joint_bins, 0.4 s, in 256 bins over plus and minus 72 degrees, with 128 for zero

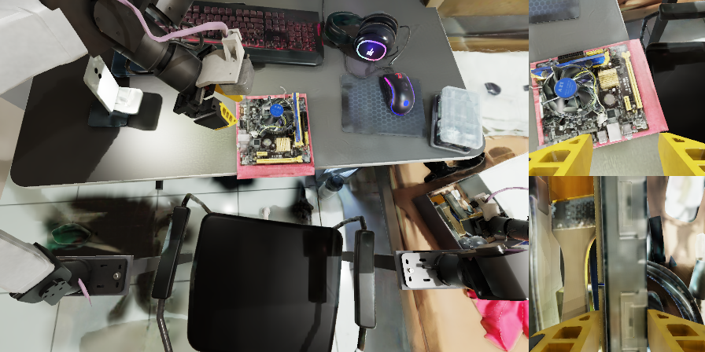R joints -76 161 74 -5 -17 -98, 128 -714 -271, 27 10 -96, 37 -93 1, 30. L joints -38 112 104 -60 34 56, 293 51 186, -11 -63 -77, -98 18 0, 43. Camera 58 2 552, 28 -1 -96, -2 -100 0

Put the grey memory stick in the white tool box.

128 128 128 128 128 128 62 128 128 128 128 128 128 118
